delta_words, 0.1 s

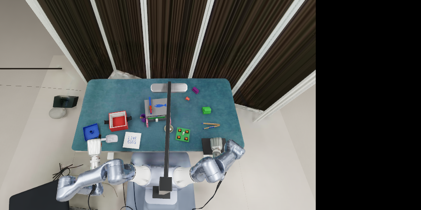R 448 1326 350, 0 100 0, 0 0 100, 72, tips -27 83 122, -39 143 135, -34 78 77, -48 82 65, -65 81 58. L -388 1117 339, 1 77 64, -1 -64 77, 37, tips -5 96 119, 12 124 147, 13 81 72, 32 79 72, 49 80 66. Camera 1347, 0 88 48, 100 0 0

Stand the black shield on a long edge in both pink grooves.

R left 1 down 4 near 7 tipnear 1 close 2t500500500i500500500 L right 0 open 3t500500499i500500500l500500500
